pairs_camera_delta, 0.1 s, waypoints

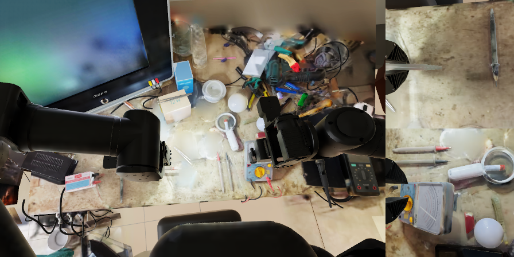R 206 95 641, 0 33 94, 99 -10 3, 19. L -111 138 705, 0 34 94, -3 -94 34, 9. Camera 777, 0 -33 -94

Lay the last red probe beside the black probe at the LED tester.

R: position x=-1 y=+0 z=-1 rotation rx=-0.2 ry=-0.3 rz=-0.6 grip=+1 | L: position x=-45 y=+11 z=-6 rotation rx=-0.1 ry=-8.7 rz=-25.0 grip=-9
